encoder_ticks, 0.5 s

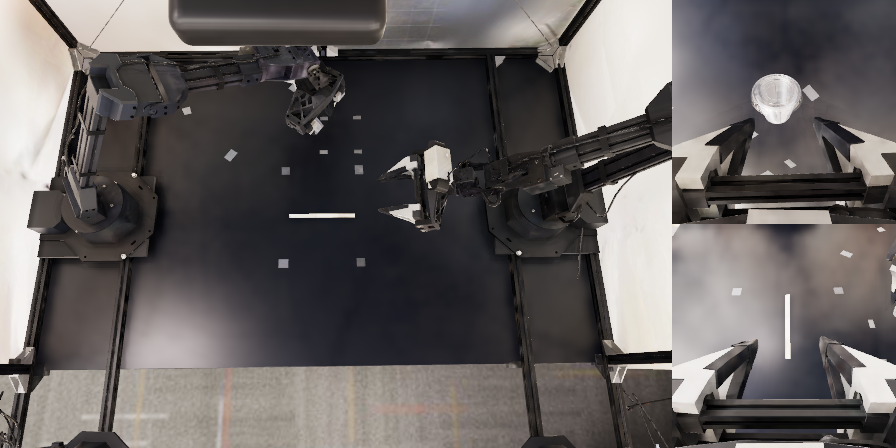R joints 0 -21 69 4 -21 -3, 4 -125 132, 0 90 -44, 100 -1 0, 57. L joints 27 34 -13 -5 65 -114, 219 4 41, -4 -9 -100, 79 -61 2, 57. Camera -311 -27 975, 29 0 -96, -1 -100 0
2051,1805,2833,2094,1805,2009,57,2353,2439,1900,1996,2789,757,57

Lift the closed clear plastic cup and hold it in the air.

2051,1815,2832,2092,1808,2007,58,2354,2451,1918,1994,2777,758,58
